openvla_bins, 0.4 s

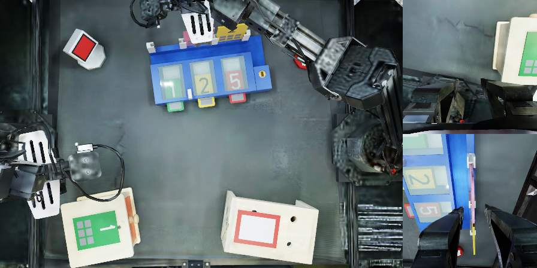R -4 -250 716, -1 6 100, -13 -99 5, 27. L -295 76 640, -2 5 100, 20 98 -5, 29. Camera 853, 2 -5 -100

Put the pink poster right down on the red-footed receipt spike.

128 129 138 128 128 128 111 128 128 128 128 128 128 119
